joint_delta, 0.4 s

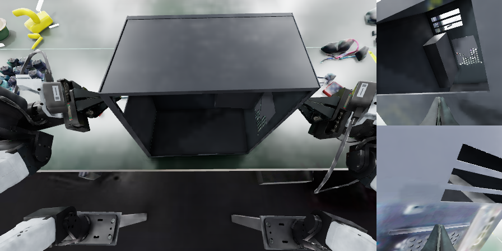R joints -19 67 23 52 -81 -11, 273 -228 252, 46 89 2, 84 -44 33, 0. L joints 5 67 27 48 78 10, 265 171 264, 30 -95 3, -90 -30 -31, 0. Camera 54 6 554, 45 1 -89, 2 -100 0

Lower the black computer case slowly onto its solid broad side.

R522469507505526545500 L487514494550504465500
